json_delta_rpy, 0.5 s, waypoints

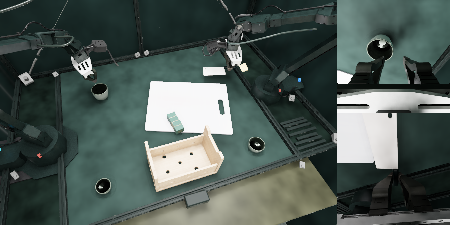R 153 -342 60, 0 -1 -100, 95 -30 0, 12. L 234 250 96, 6 -23 -97, 97 23 1, 40. Camera -461 150 705, 56 -19 -81, -31 -95 1

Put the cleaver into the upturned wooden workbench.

{"right": {"position": {"x": -8.4, "y": 9.8, "z": 83.5}, "rotation": {"roll": -1.0, "pitch": -2.4, "yaw": 3.8}, "grip": 0.00}, "left": {"position": {"x": -0.3, "y": 0.0, "z": -0.3}, "grip": 0.71}}
